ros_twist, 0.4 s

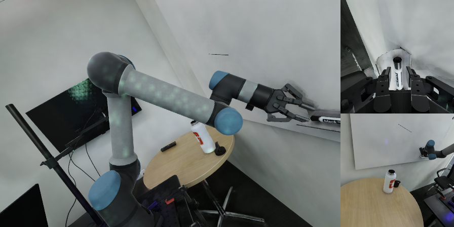R 277 -623 252, -16 -69 -71, 45 -69 57, 28. Camera -299 -545 546, 85 49 -18, 35 -79 -50

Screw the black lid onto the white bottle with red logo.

twist: {linear: {x: -0.036, y: 0.106, z: 0.195}, angular: {x: 0.00, y: 0.00, z: 0.00}}
gripper: {position: 0.073}
